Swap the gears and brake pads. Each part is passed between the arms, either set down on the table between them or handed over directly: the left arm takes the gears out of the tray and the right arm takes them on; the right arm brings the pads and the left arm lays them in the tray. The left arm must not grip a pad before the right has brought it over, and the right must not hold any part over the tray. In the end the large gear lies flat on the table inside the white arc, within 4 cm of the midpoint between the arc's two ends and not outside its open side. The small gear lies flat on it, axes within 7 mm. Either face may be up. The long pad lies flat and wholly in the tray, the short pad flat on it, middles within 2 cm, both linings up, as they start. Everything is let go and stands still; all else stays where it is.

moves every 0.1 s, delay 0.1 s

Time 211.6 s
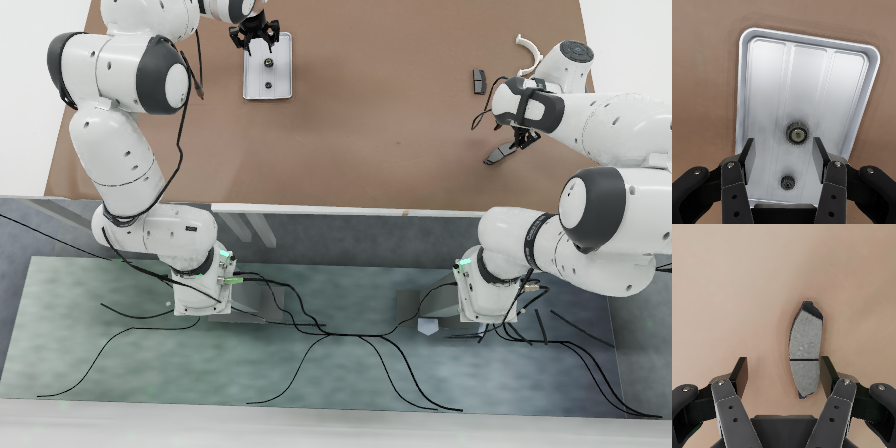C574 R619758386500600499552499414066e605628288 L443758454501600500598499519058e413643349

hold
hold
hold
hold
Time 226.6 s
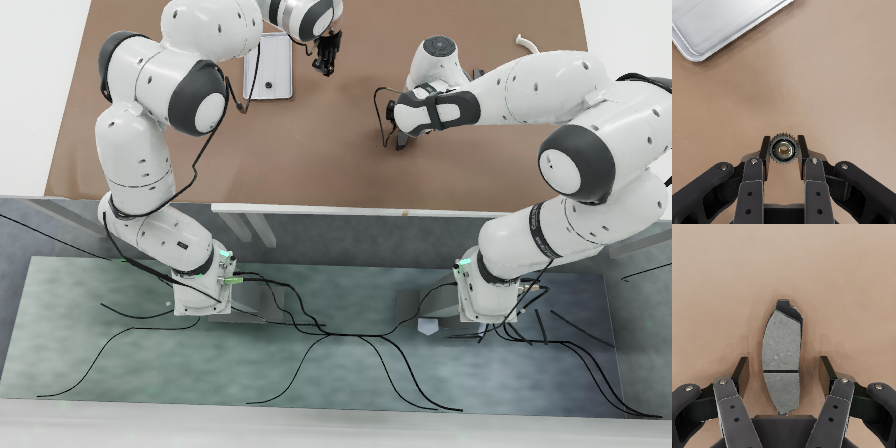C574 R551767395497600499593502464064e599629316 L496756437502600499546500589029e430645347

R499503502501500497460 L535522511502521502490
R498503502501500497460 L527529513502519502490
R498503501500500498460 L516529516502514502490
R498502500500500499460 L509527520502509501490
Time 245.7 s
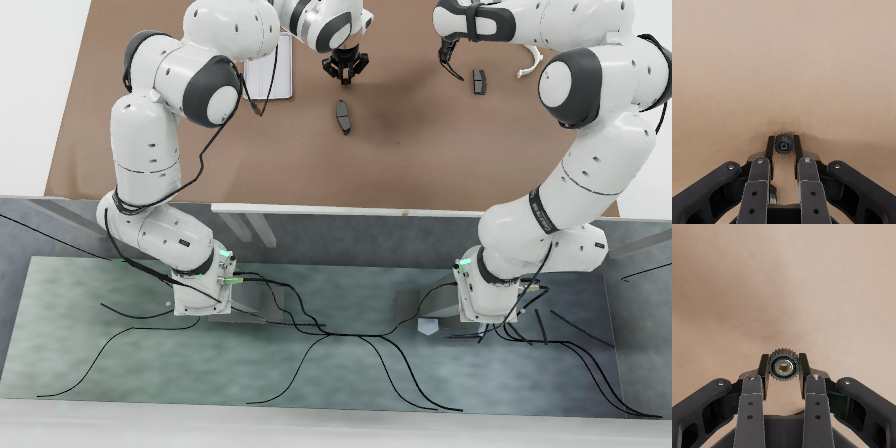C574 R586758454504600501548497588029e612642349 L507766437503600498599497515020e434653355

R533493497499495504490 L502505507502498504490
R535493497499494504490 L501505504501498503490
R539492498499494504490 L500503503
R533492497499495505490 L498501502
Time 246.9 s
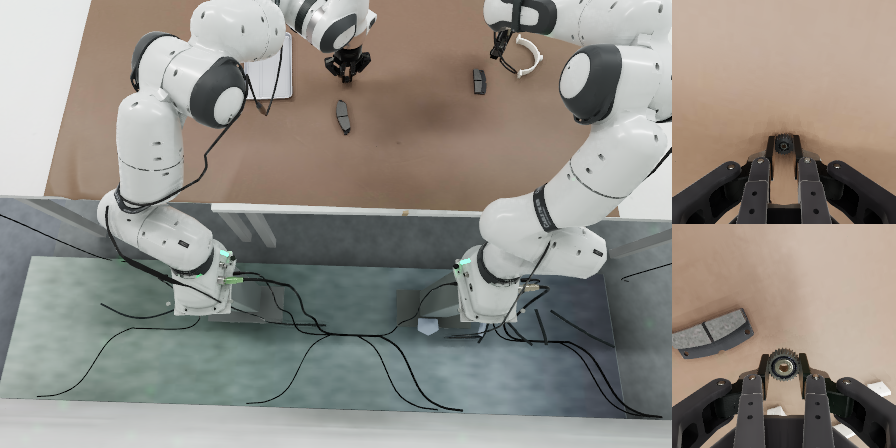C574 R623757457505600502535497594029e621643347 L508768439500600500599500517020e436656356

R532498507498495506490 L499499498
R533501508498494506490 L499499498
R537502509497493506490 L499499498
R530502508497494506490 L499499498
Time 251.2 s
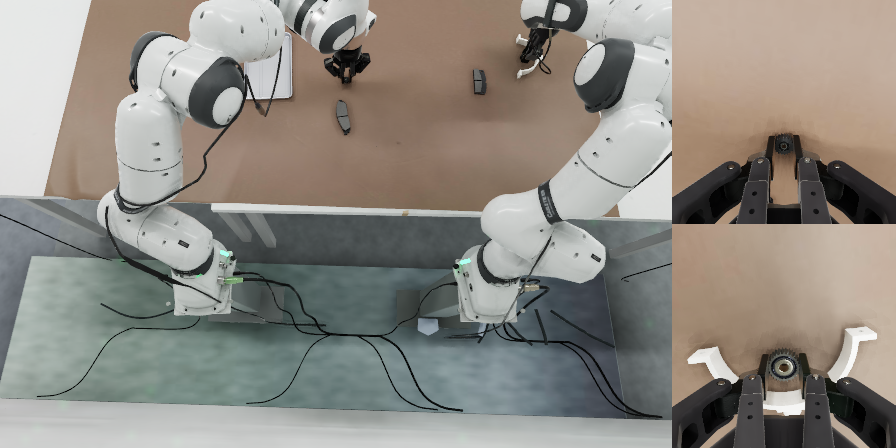C574 R647767462499600500523500597034e633651354 L508768439500600500599500517027e435655356

R500501499500500499509 L501502501500500500508
hold
hold
hold
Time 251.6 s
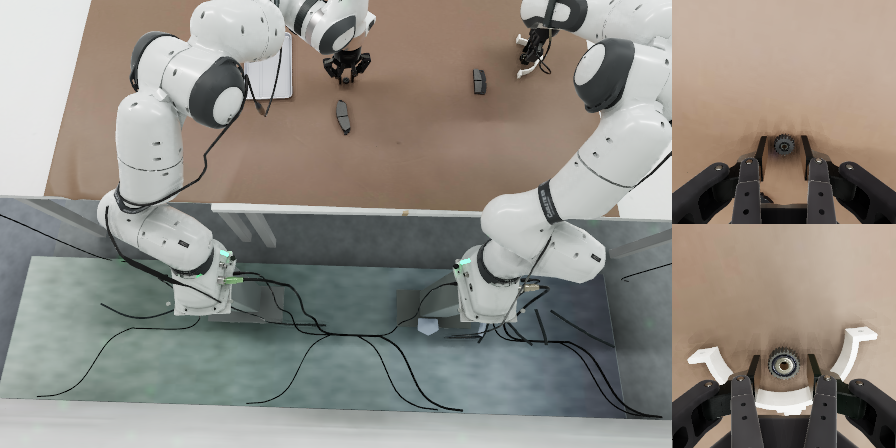C574 R647768461499600500523500597044e632651354 L508769439500600500599500517035e435655356

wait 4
R501498501 L501497501
R501495501 L501495501
R501484500501505499500 L500482497
R501473500501509499500 L499469493
R496468496500517499505 L496467479499500500513
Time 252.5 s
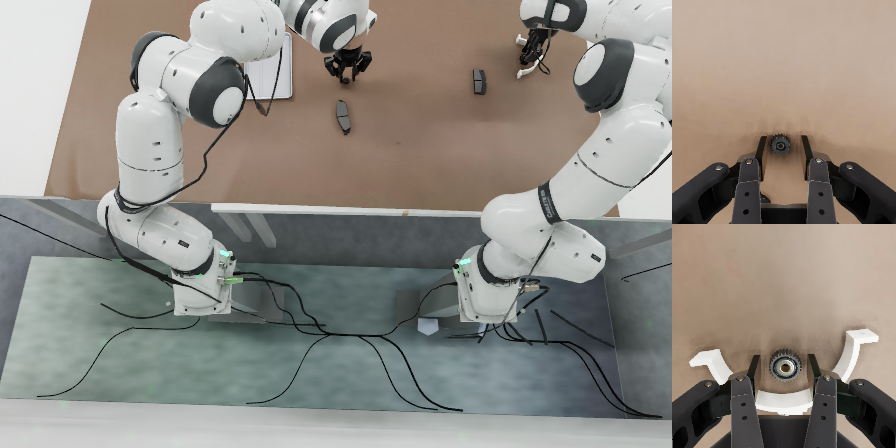C574 R647766462500600501526499597044e632650354 L509767440501600501599499517035e435654355

R490467491499522500505 L492467464499500501513
R483474487499526501508 L489476451498499501523
R478481483499527502500 L486484441498499501511
R476489479499528502507 L484492437498498501515
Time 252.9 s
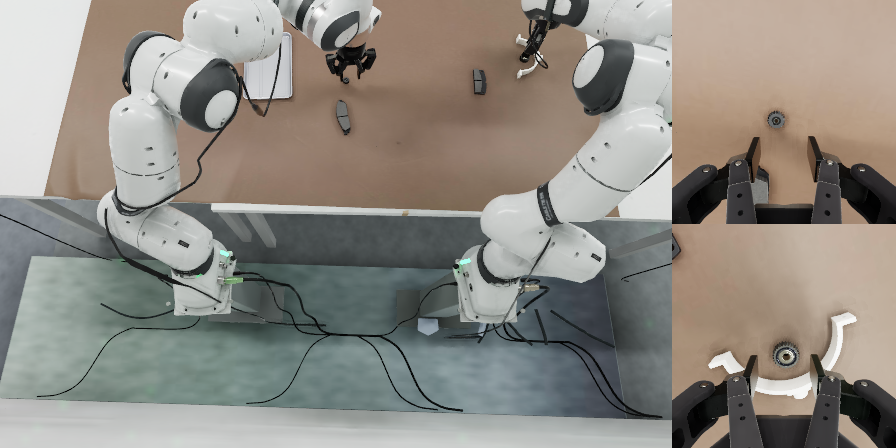C574 R644758461501600501547498588051e629647351 L510760432500600501599500515059e434650351

R475493477499528502500 L484496438499498500505
R475495477499529501508 L484498446
R476495478500529501500 L485498454
R476496480501529501507 L487496467
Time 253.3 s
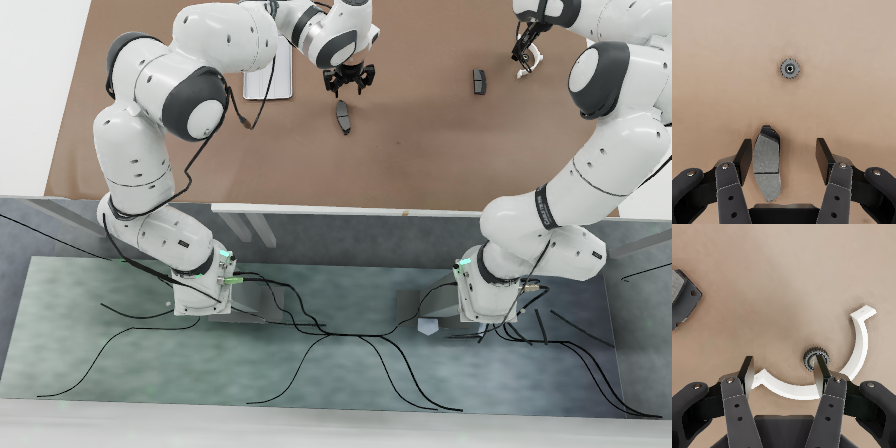C574 R637757457501600500567499574057e625644348 L508761420500600500599500515064e431644344

R476497481501528502500 L489495477
R476498481501528502507 L491494484
R476499482501529502500 L493494487
R476499482502529501505 L493495488
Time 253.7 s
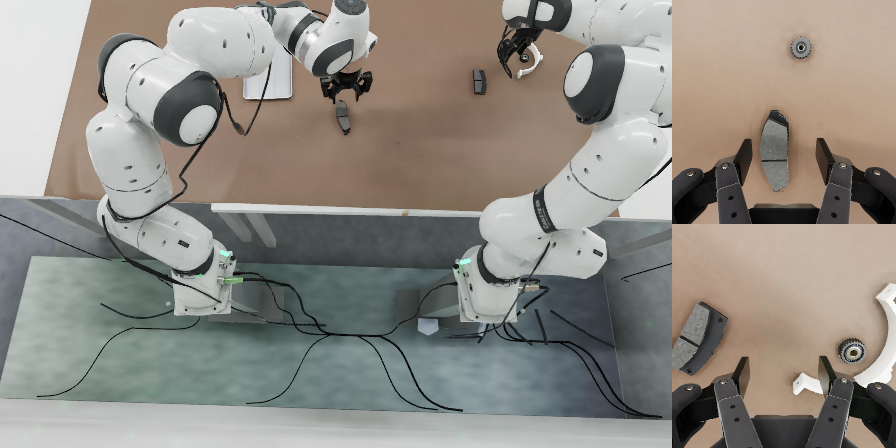C574 R629758451501600499587500550066e621641345 L507761416500600500599500515064e430642341

R476499483502529501500 L494495489
R476499483502527502500 L494495490
R479499484502525502500 L494495493
R483498487502521502500 L496496497
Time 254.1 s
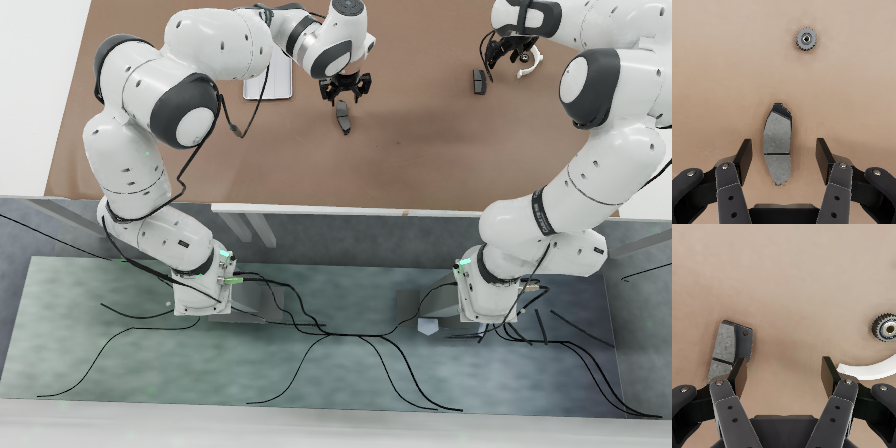C574 R622759447501600499597499525068e618639342 L506760413500600500599500517064e429641339

R487498489502518502500 L498499499
R489498491501515502500
R490498493501513502500 L502503502
R490497494502513502500 L502503502
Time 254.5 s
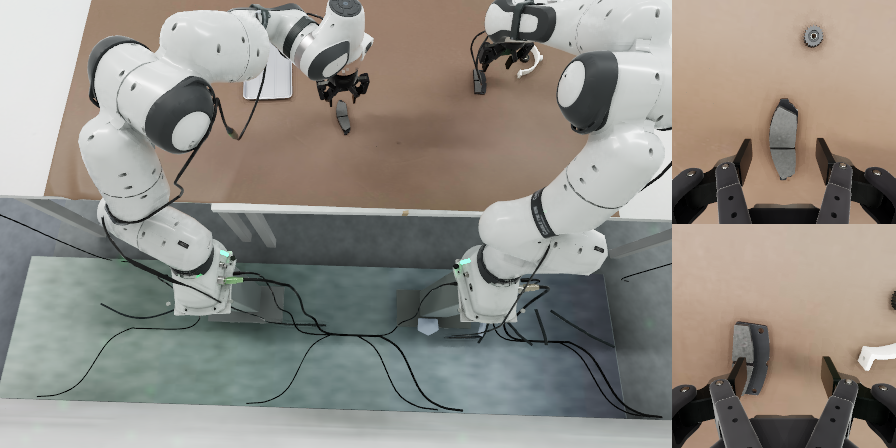C574 R619760445501600499599499511068e617638341 L505759413500600500598500517064e428639338

R489497494502512502500 L502502502
R491497495502510502500 L503502502
R492496495501508502500 L503502502
R493496496501507502500 L503502502
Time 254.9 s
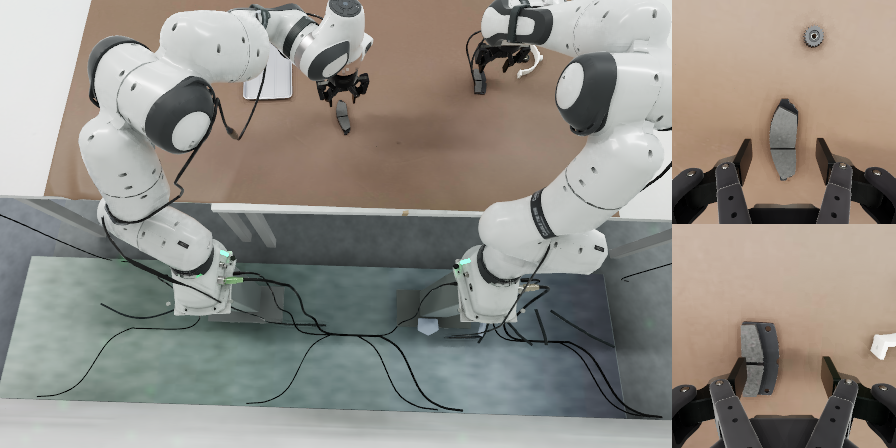C574 R616761443501600499600499501068e616637340 L505759413500600500598500517064e428639338

R495495498502506502500 L503502502
R496495498502505502500 L502502502
R497495499502504502500 L502502502
R497495499501503502500 L502502502
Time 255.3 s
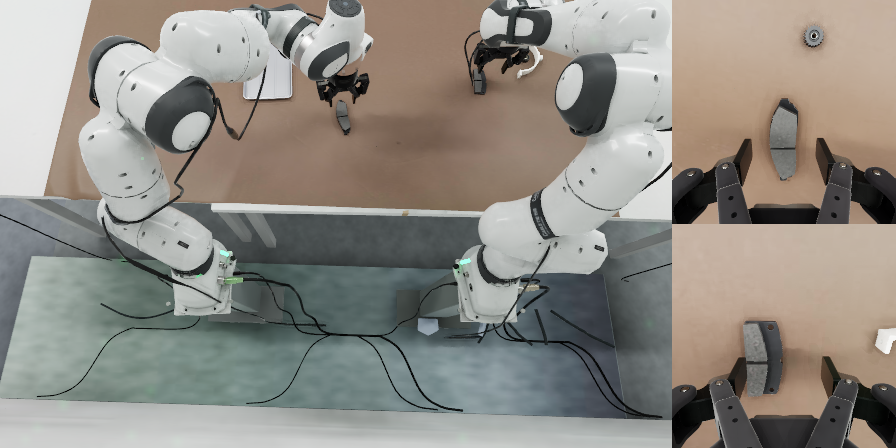C574 R616761443501600499600499498068e615637340 L505759413500600500598500517064e429640338

R497495499501502502500 L502501502
R497496499 L502500502
R498497499 L502500502
hold
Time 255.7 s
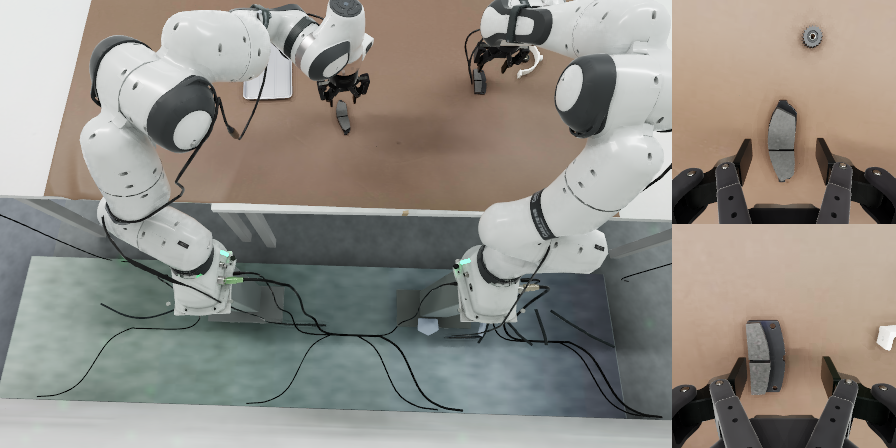C574 R615760443500600500600500496068e615636339 L505759413500600500598500517064e429640338

hold
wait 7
R492506496 L499504489
R484511491 L500509480
R484520491 L499518480
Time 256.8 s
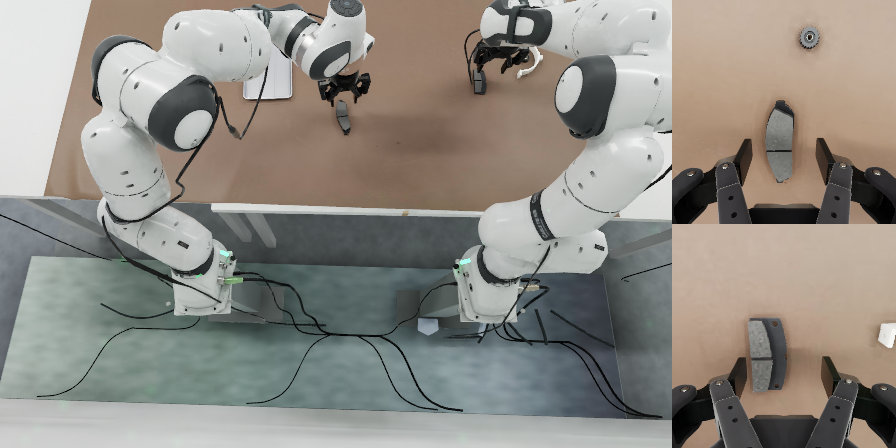C574 R614760442500600500600500497068e615636338 L506760412500600499599500517064e429640339

R488527492 L498525484
R494525496 L497524491
R498523500 L497522496
R499516503 L497515500
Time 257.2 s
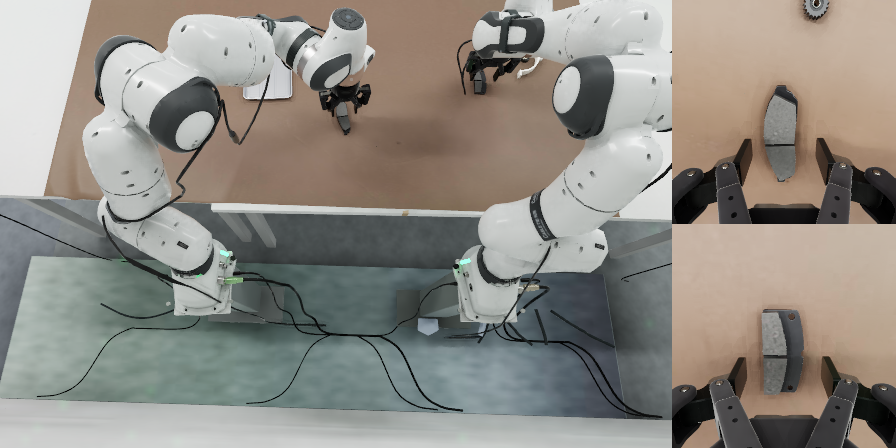C574 R611765439499600500600501499068e614636339 L506765408500600498599500516064e430641339

R500511504 L497509501
R500507504 L496504502
R500505504 L496502502
R500505504 L496501502
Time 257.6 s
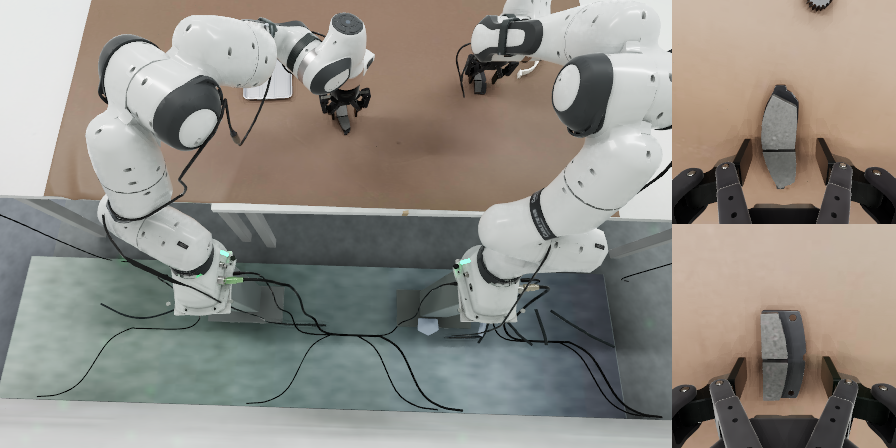C574 R611768439499600500600501499068e614637340 L506768407500600498599500517064e431641340

R500505504 L496501502
R500505504500502499460 L495501502502500501460
R500504504500501499460 L495501501502500501460
R501503504500500498460 L496500501502500501460
